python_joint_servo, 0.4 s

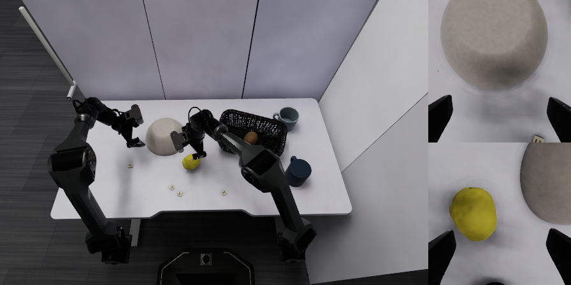R joints 45 129 -112 7 64 -75, 362 57 103, 9 26 -96, 91 37 19, 94. L joints 10 114 -89 -28 65 93, 423 279 107, 18 -38 -91, -93 -37 -3, 99. Camera -142 -29 946, 53 -1 -85, -1 -100 0
right.servo_j([0.782, 2.255, -1.963, 0.119, 1.113, -1.308])
right.gripper.move(0.094)
left.servo_j([0.179, 1.995, -1.555, -0.485, 1.142, 1.626])
left.gripper.move(0.099)

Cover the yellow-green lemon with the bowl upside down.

right.servo_j([0.628, 2.453, -2.320, 0.375, 1.199, -1.110])
right.gripper.move(0.100)
left.gripper.move(0.100)
